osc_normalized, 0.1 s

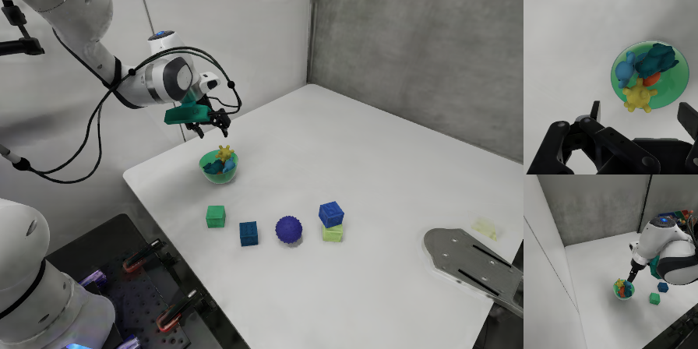R 547 265 222, 24 -4 -97, -55 82 -17, 88. Camera 175 -396 730, 48 55 -68, 73 -68 -4

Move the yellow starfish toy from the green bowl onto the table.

[-0.007, 0.054, -0.061, -0.014, -0.019, 0.044, -1.00]
